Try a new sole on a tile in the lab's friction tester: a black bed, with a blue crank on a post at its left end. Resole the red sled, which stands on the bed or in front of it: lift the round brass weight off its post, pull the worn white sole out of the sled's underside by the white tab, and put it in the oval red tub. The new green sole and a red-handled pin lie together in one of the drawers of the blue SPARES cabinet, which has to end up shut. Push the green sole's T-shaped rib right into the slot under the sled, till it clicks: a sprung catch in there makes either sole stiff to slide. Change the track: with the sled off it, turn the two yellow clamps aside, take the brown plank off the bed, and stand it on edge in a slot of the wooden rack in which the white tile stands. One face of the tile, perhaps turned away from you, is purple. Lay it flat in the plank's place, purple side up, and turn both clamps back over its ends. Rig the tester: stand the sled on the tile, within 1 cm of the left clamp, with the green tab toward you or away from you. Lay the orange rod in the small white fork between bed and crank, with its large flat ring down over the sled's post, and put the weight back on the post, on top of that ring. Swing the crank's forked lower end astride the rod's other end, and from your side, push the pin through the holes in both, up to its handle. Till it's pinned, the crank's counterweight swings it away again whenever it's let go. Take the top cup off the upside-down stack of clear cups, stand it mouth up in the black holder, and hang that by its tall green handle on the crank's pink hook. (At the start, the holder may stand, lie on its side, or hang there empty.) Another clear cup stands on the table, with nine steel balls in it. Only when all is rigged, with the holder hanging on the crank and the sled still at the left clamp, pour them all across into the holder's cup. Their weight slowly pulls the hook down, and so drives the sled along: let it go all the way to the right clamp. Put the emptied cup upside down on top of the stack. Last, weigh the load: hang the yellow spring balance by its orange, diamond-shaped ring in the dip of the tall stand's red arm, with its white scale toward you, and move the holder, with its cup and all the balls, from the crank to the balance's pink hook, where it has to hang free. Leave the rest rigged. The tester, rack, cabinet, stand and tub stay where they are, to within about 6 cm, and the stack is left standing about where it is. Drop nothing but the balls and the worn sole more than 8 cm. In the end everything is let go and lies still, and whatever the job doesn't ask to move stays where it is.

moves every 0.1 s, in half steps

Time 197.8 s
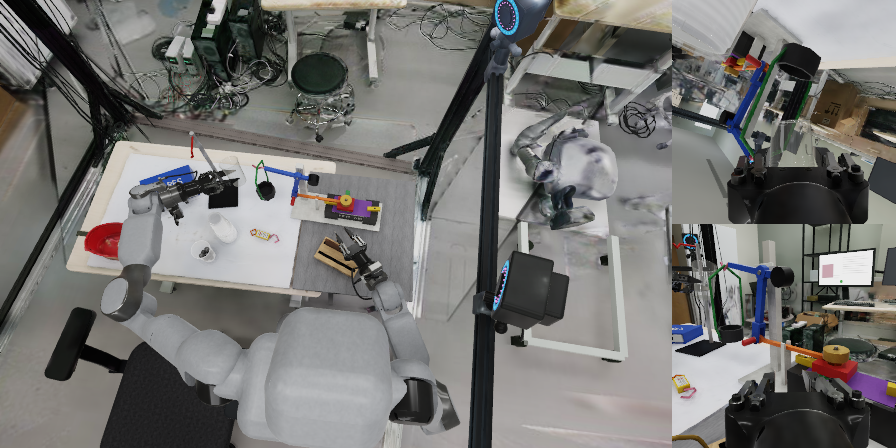C569 R507786357448519583585500553034e577777209 L419764400589516543454535582053e369731280

L532550513540512549490
L540554507536512542490
L541552508532514534490
L540548507518514518490
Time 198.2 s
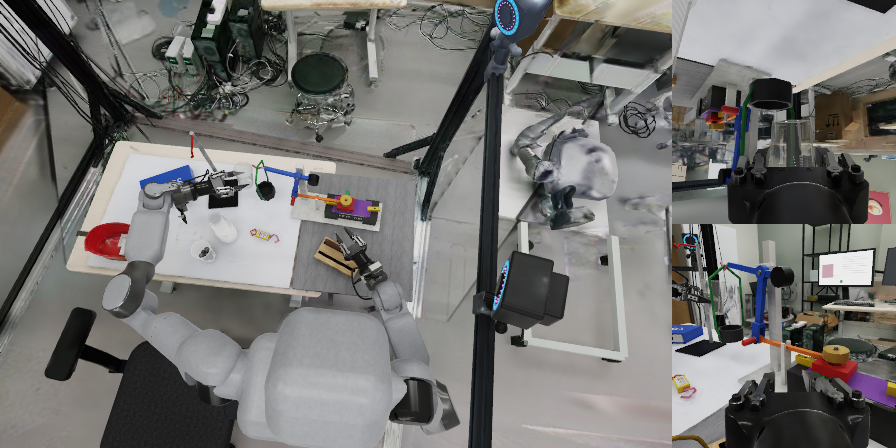C569 R507786357448519583585500553034e577777209 L426775402586531541457501590053e370730283

L543538510506514502490e535514545
L522524510501508498490e524506534
L502510507
L495498505
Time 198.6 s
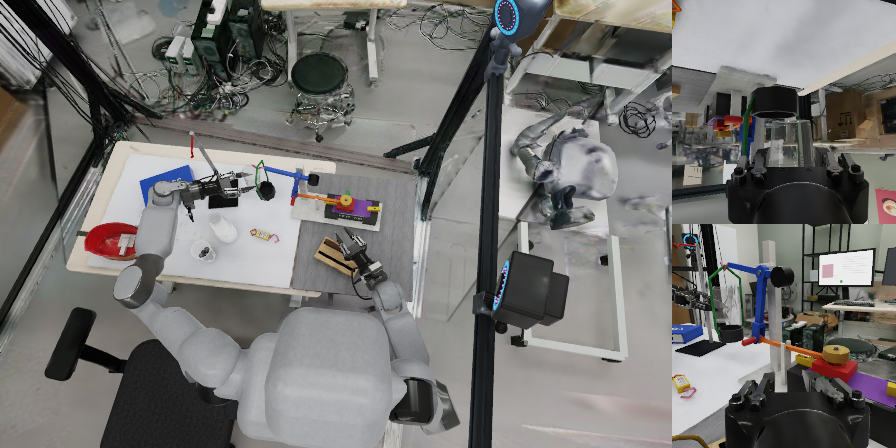C569 R507786357448519583585500553034e577777209 L430779403588530537462500592053e374732288

hold
hold
hold
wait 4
L518504497502504499490
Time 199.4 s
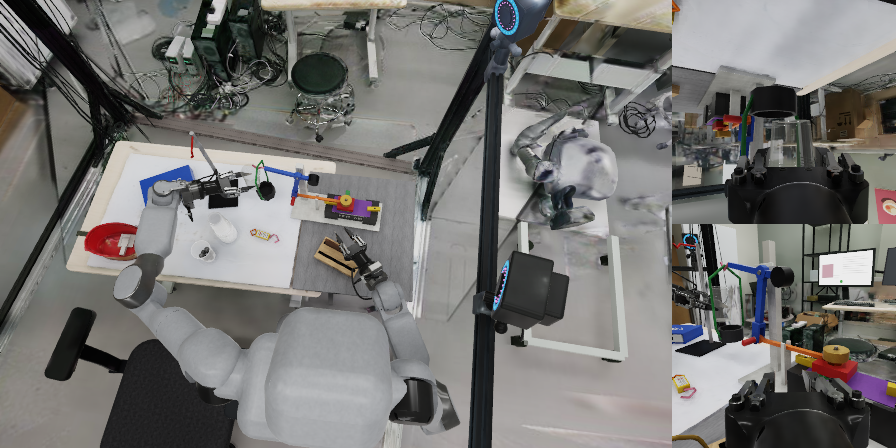C569 R507786357448519583585500553034e577777209 L430779403588530537462500592053e375732288

L533506493504510495490
L542508491502512494490
L539508495502510494490
L530504496501508496490
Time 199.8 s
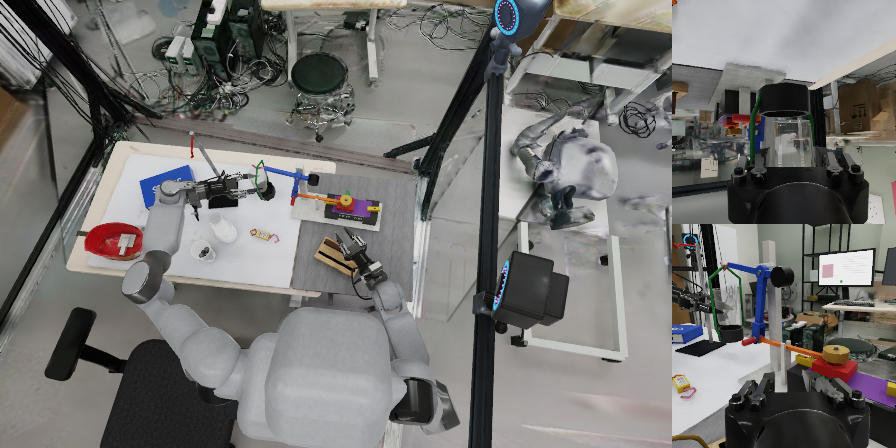C569 R507786357448519583585500553034e577777209 L437780401592526530469499595053e378734292

L526506497501508496490
L515508500501506498490
L510516503
L504520501
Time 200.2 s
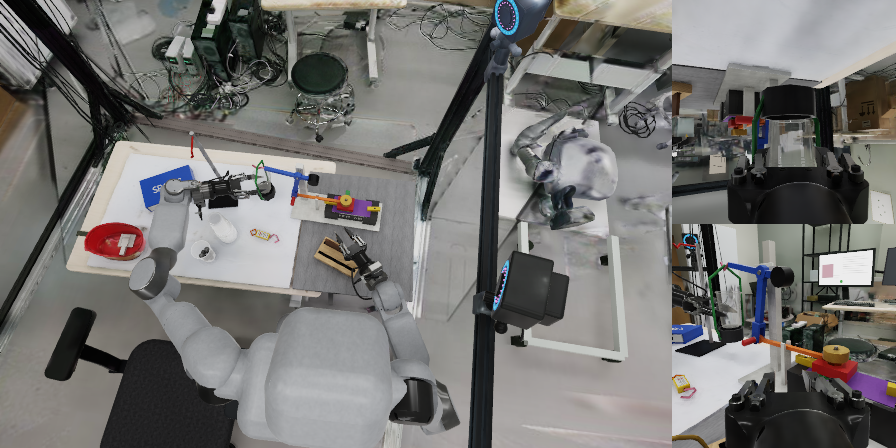C569 R507786357448519583585500553034e577777209 L440782401593525528472499596053e381736294

L502522499e509498511
L501526498e511498513
L500530500
L502526501
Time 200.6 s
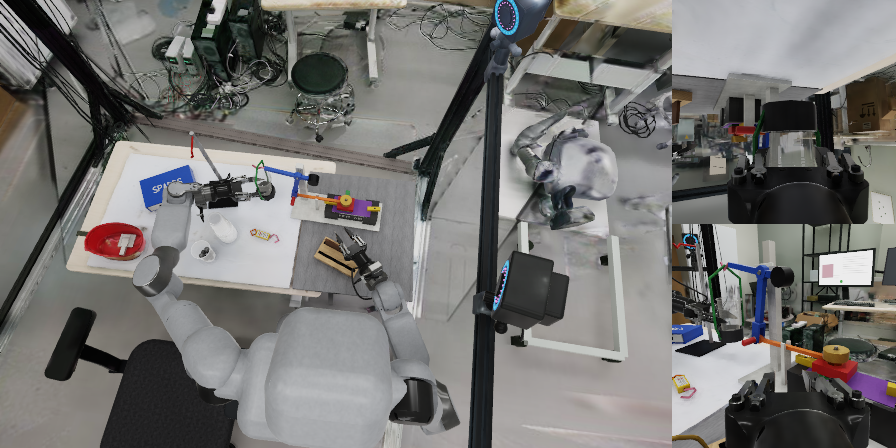C569 R507786357448519583585500553034e577777209 L440787401593525527472499596053e383736296

L502524501
L502516501
L502510499
L502504499
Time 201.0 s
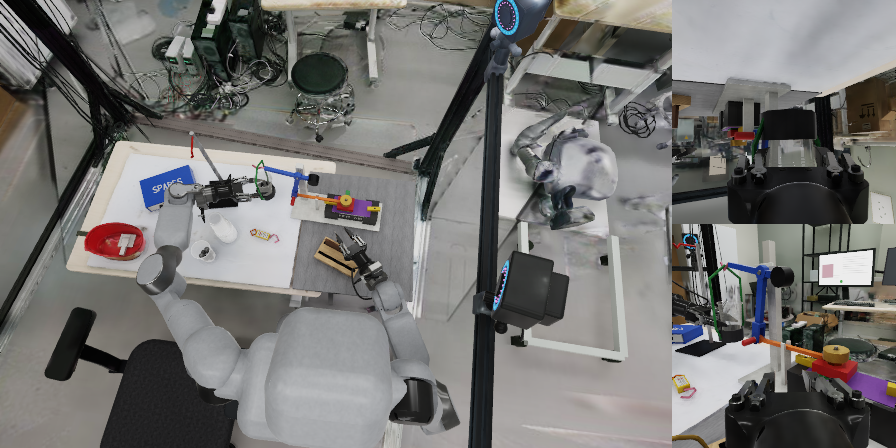C569 R507786357448519583585500553034e577777209 L440789401593525528472499596053e384737297

L502504499
L502504499
L502502499
L503502497
L503502497
L502502499
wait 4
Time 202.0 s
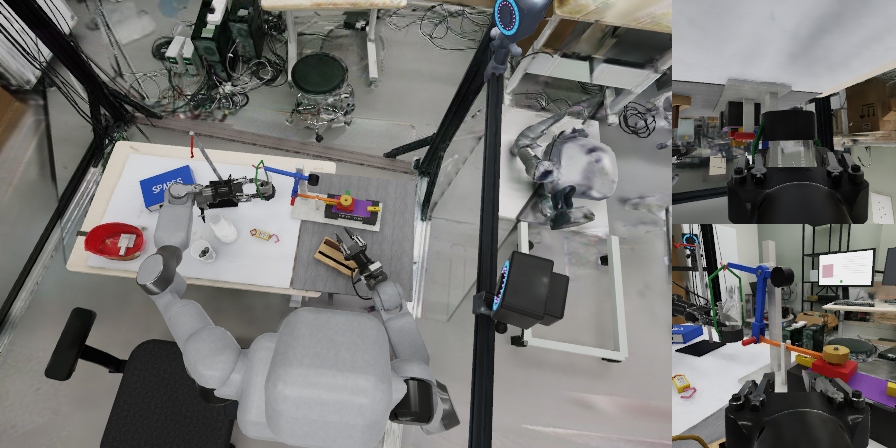C569 R507786357448519583585500553034e577777209 L440789401593525528472499596053e384737297

L502502501500500500514
L502502501500500500509
L494500498500500500508
L488498497
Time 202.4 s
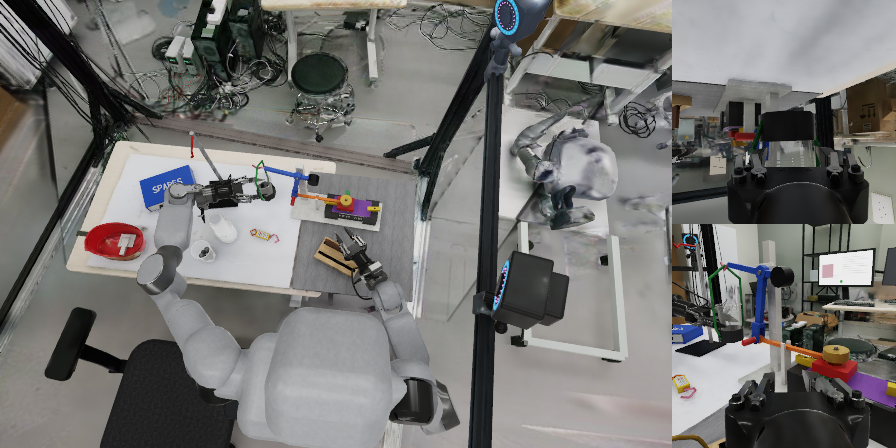C569 R507786357448519583585500553034e577777209 L439789401593525527472499596061e384737297

L480494496
L474492495
L454482493500496500500
L440474491501492498500
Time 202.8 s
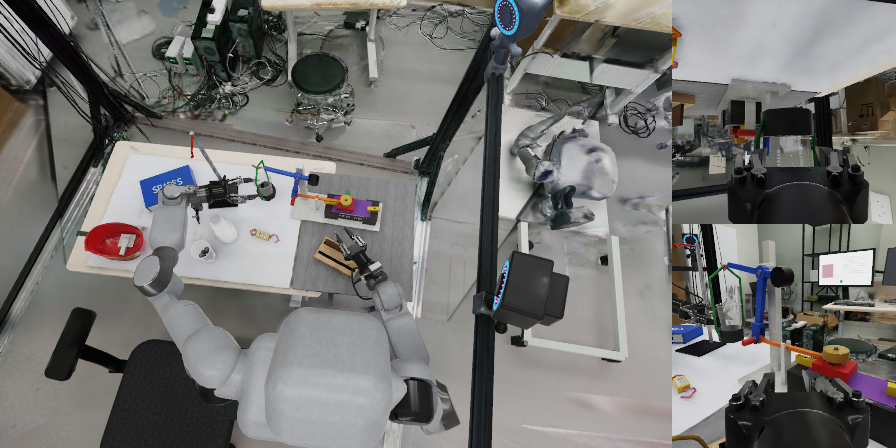C569 R507786357448519583585500553034e577777209 L433787400593525529471499596061e382736295

L422450496494482484500
L416432501488474469500e455484454
L412418504485466458500e450484442
L410420503484464456500
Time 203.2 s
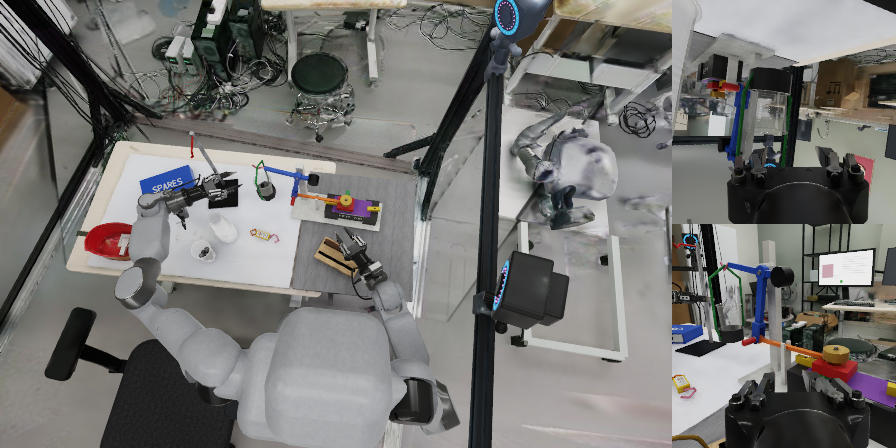C569 R507786357448519583585500553034e577777209 L416771401588505547453516587061e373733285

L415418492483466449500
L420414488483466443500
L430428469485468437500
L442438454488470434500
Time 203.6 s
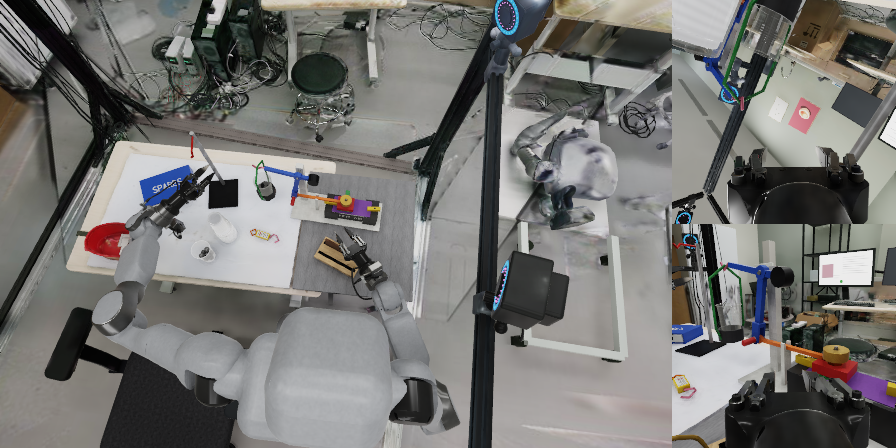C569 R507786357448519583585500553034e577777209 L398753399568475569447547570061e364731268

L459454440491474431500
L467458432495478430500
L479470429496482434500
L483474429499482437500
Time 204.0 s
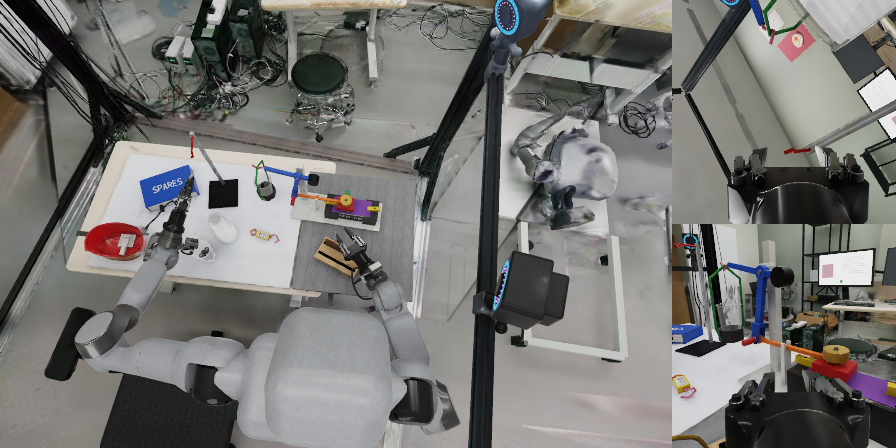C569 R507786357448519583585500553034e577777209 L388743387535450579464571561061e359727254

L490480441500486448500
L500488450499492458500
L491484443500488450500
L487484430499484437500
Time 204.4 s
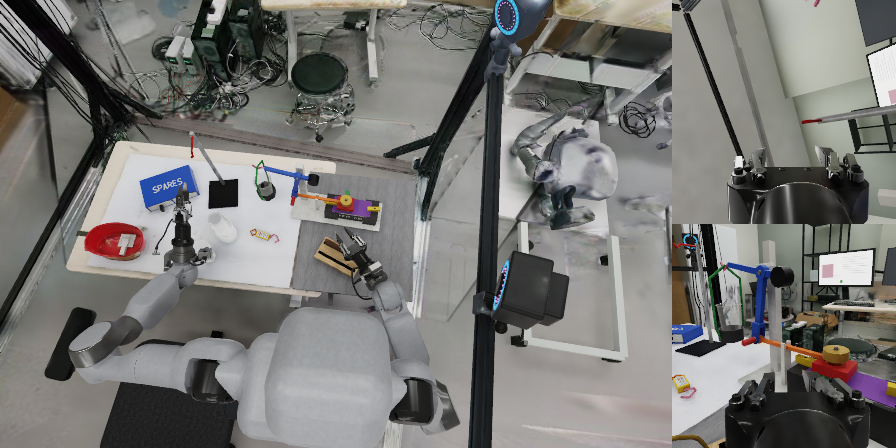C569 R507786357448519583585500553034e577777209 L383739376505442581486580558061e358726247

L494496419497484430500
L495500415498484427500e507528438
L500510415496486426500e516544423
L495518409495486422500
